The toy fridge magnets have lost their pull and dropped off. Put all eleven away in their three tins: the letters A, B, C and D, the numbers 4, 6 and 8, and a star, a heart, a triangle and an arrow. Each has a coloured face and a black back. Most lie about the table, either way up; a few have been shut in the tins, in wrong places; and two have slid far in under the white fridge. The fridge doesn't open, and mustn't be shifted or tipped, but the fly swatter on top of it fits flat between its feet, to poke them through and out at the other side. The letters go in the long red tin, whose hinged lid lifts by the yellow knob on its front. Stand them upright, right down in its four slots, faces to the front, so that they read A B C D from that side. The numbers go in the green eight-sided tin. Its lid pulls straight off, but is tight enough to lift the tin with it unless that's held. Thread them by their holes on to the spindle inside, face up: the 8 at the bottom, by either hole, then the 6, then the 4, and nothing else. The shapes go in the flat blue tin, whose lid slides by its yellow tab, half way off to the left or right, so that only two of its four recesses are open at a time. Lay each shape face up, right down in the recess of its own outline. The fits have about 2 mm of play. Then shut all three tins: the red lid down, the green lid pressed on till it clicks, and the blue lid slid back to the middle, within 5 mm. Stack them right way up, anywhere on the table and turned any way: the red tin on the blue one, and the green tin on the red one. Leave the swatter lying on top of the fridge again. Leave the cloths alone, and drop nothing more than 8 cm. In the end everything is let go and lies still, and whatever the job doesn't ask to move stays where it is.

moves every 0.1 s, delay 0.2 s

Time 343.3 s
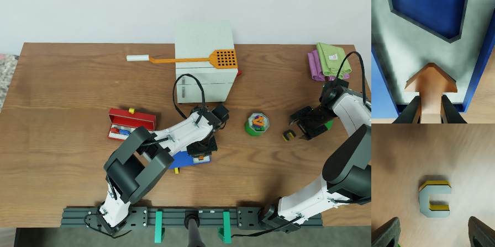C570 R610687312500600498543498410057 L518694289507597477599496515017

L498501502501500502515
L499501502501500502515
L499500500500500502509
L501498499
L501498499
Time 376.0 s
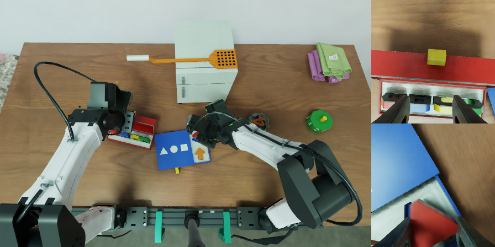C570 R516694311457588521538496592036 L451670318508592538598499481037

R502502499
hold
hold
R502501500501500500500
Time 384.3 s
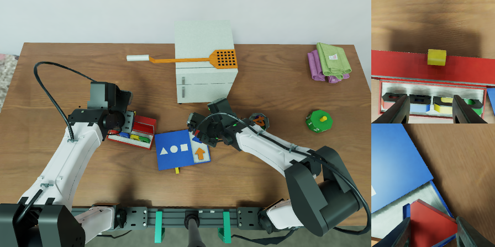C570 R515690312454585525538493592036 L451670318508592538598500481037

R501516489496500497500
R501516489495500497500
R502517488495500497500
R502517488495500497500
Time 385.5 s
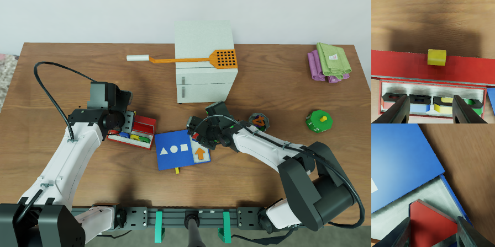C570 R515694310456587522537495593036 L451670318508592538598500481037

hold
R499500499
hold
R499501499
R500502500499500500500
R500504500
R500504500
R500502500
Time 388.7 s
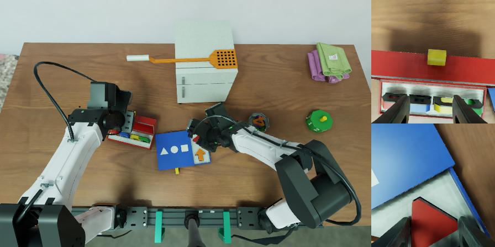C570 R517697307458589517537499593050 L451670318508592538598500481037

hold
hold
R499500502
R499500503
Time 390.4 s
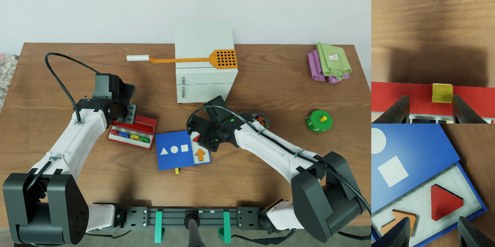C570 R514684299469595507552510585040 L451675327508592539598501478037

R467475469494560491500 L506509496498502499500
R467477470501561492500 L506509493497502499500
R468481469505561492500 L505510492497502499500
R471487472509555495500 L506510492497502499500
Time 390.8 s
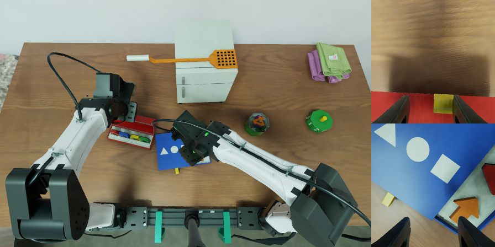C570 R505679285486599507583508556040 L452675329508591540598501478037

R473491477512548498500 L506510491496502499500
R483499489510531500500 L505510491496502499500
R490505498508516501500 L504509492497502499500
R496502505506508502500 L504509492497502499500
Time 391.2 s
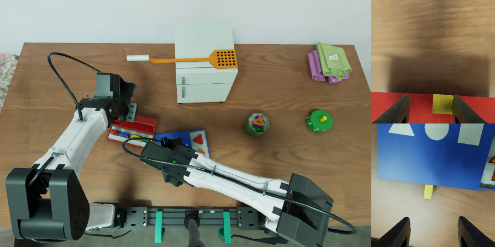C570 R496680274500599515599497517040 L452675329509591540597501478037

R497499504505504502500 L503508492496502499500
R499497502504503501500 L502507492496501500500
R499497502504502501500 L501505495
R499497502504502501500 L500505495
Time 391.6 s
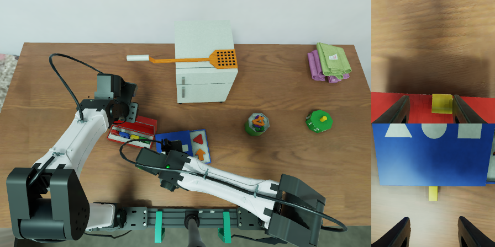C570 R496680274501599516599497513040 L453677327510592538597499476037

R499497502504502501500 L498499503
R499498501504501501500 L498490508504499500500
L498491508504499500500
R501498500 L498491508504499500500
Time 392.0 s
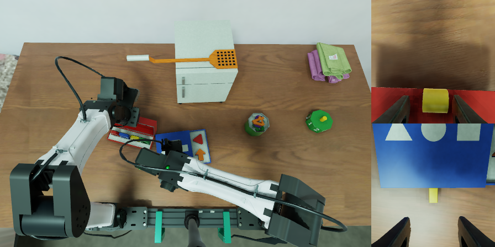C570 R495680275501598519599497512040 L453679325510594534597498476037

R501497500 L498491507504499500500
R500497500 L498491506504499500500
R500497499 L498492506503500500500
R499496499 L499492505
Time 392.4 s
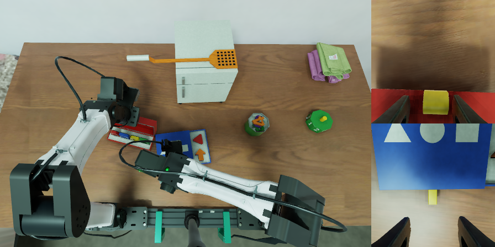C570 R496681275502598520599496511040 L454679325510593535597498476037

R499496500 L500493504
R499497500 L500494503
L500496502
L500498501
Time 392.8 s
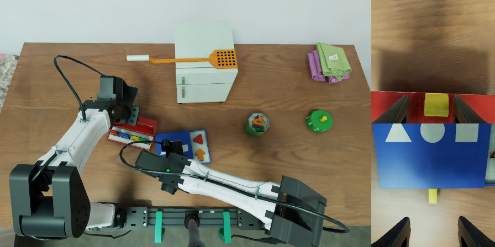C570 R496680275500598520599497512040 L454678326510593536597499476037

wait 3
L502501497
L505502494500501501500
L503502495500501501495
L501504496499500501495
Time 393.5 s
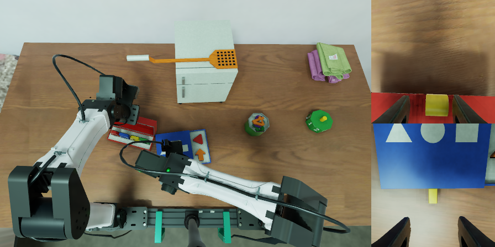C570 R496680275500598521599497512040 L454677327510592538597499475037

L501507495498500501495
L501508494498500501495
L500505492498500501495
L499502489499500501495
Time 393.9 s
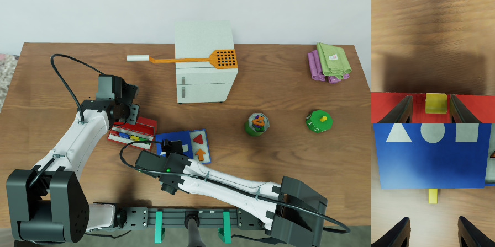C570 R496680275500598521599497512040 L454676327511592539597499475029

L498499484500500500495
L497500478500500500495
L496504474498501500495
L496507472498501500495
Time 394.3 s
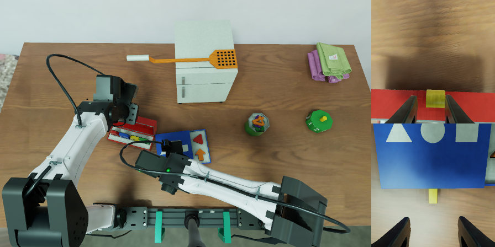C570 R496680275500598521599497512040 L454671325511589543597501475022

L495510472498501499495
L495512471498500499495
L495514472498500499495
L496515473499501498495
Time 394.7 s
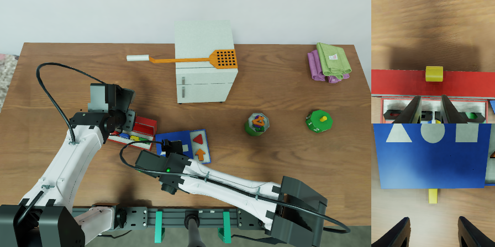C570 R496680275500598521599497512040 L452670318511588546597501474015

L496516474
L496517474499501498500
L497519475499501498500
L497521475499501498500
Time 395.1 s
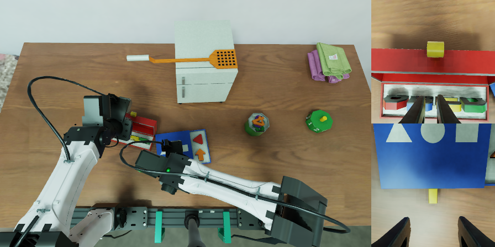C570 R496680275500598521599497512040 L450670313512587548597501474011

L498523475499501498500
L498525476
L498526477499501498500
L498527478
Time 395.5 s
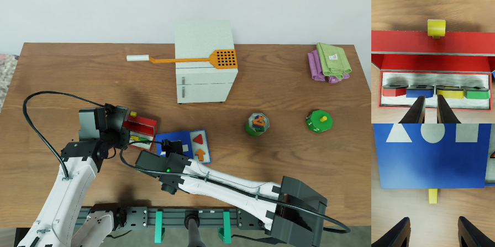C570 R496680275500598521599497512040 L449673307513585552597501474011

L499529478498501498500
L500530480498501498500
L501530481498501498500
L501529482498501498500
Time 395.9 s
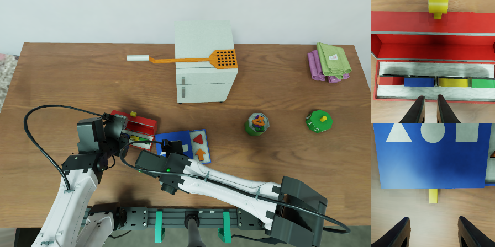C570 R496680275500598520599497512040 L447678303513582555597502474011

L501527484497500498500
L501526485497500498500
L502523487496500498500
L502522486496500498500
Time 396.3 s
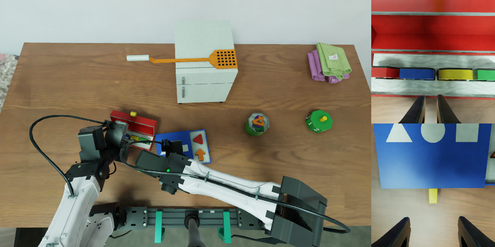C570 R496680275500598520599497512040 L447683301514581558597502475011

L502519488496500498500
L502518488495500498500
L502515489495500498500
L502515489495501498500
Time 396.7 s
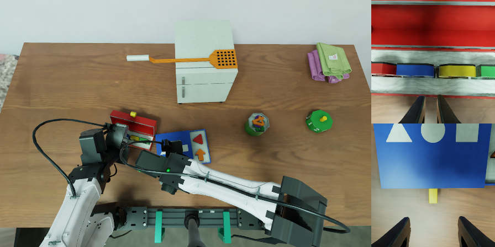C570 R496680275500598520599497512040 L447684301514580558597502475011

L502515489495501498500
L502515489495501499500
L502513491496500499500
L501508494
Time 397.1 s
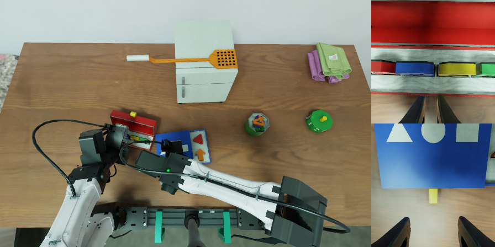C570 R495680275500598520599497512040 L447686299515581556597500474011

L501504497
L501502499
hold
hold
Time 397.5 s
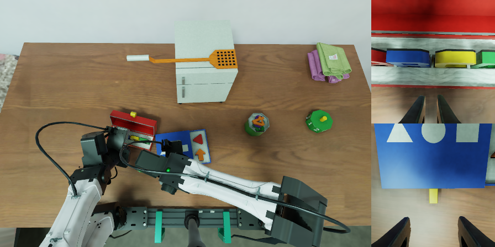C570 R495680275500598520599497512040 L447688298515582555597500474011

hold
hold
L500486502500500500527
L500472503501500500527
L500458513502499501513
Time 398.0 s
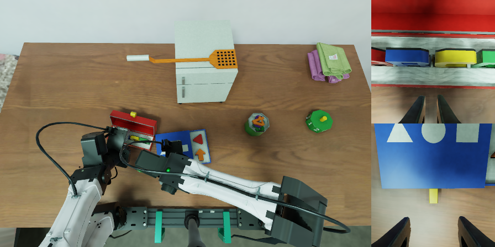C570 R495680275500598520599497512040 L447689297515583553597499474024

L499446526504499502500
L503455536498498503500
L504466543494498504500
L506476548491498505500
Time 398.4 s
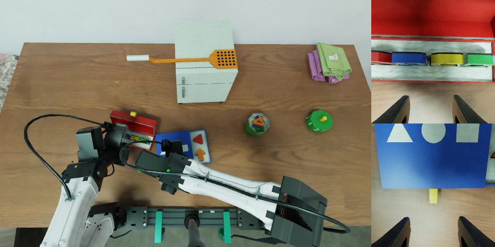C570 R495680275500598520599497512040 L449676302516586549596497473037

L506482547490498506500
L506483545495498505500
L505487542498498504500
L503494532500498503500
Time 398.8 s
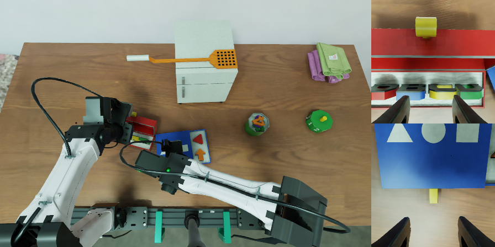C570 R495680275500598520599497512040 L452673315514592536596496473037

L503498528501498503500
L502502521502499503500
L502503518503499502500
L500502514503499502500
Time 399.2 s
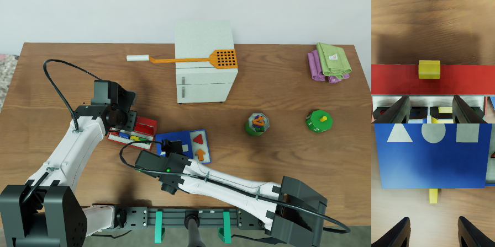C570 R495680275500598520599497512040 L454676321513593535596497473037

L500501511502499502500
L500500507
L500499506
L500497506
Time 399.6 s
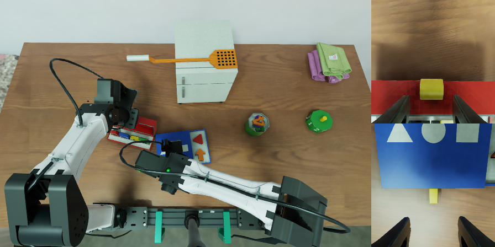C570 R495680275500598520599497512040 L454678323513593536596497474037

L500497506
L500497505
L499496505
L499496505
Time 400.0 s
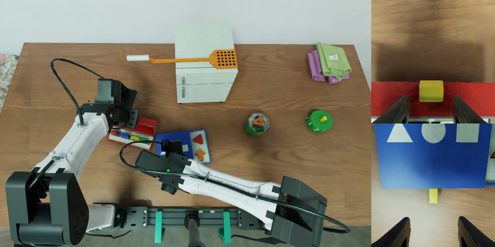C570 R495680275500598520599497512040 L454678323513593535596497474037

L499495505
L500495505
L500496504
L500498502
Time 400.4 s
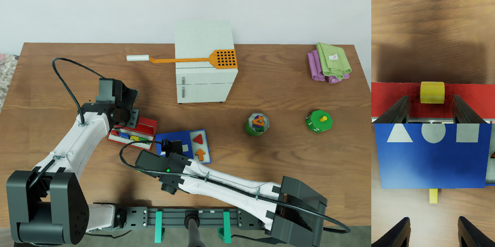C570 R495680275500598520599497512040 L454677324511593536597499474037

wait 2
L501501501
L502502502
L502503503
L502502504
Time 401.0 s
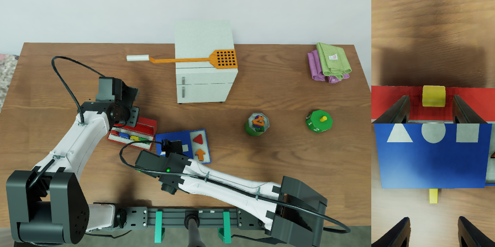C570 R495680275500598520599497512040 L454677325511593536597499474037

L502501503
L501500502
L500499501501500500495
L500499501501500500495
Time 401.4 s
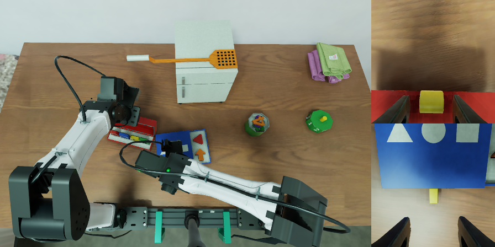C570 R495680275500598520599497512040 L454678326511593536597499474036

L500499501501500500495
L500500500501500500495
L500500500500500500495
L500500499500500500495
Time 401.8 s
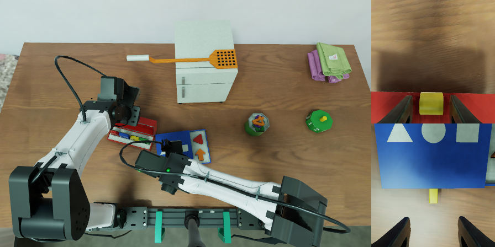C570 R495680275500598520599497512040 L454678326511592537597499474030

L500501499500500500495
L500501498500500500495
L500501498499500500495
L500501498499500500495
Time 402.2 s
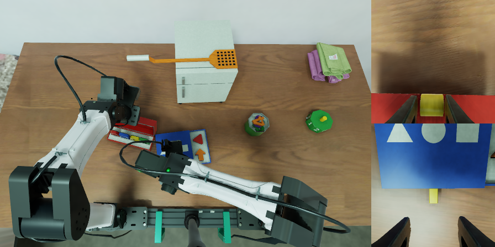C570 R495680275500598520599497512040 L454678326511592537597499474022

L500501499500500500495
L500501499500500500495
L499501499500500500495
L499501499500500500495
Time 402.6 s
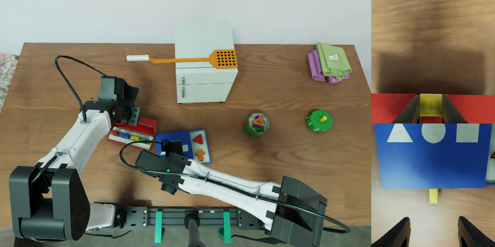C570 R495680275500598520599497512040 L455678326511592537596499474018

L499501499500500500495
L499501499500500500508
L500501498
L500501498
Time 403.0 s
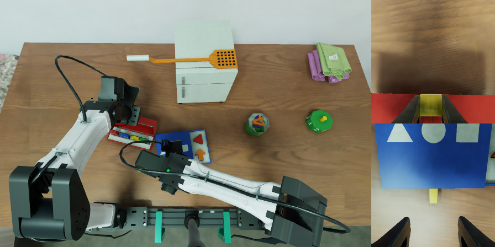C570 R495680275500598520599497512040 L455678326511592537596499474018

hold
hold
hold
hold
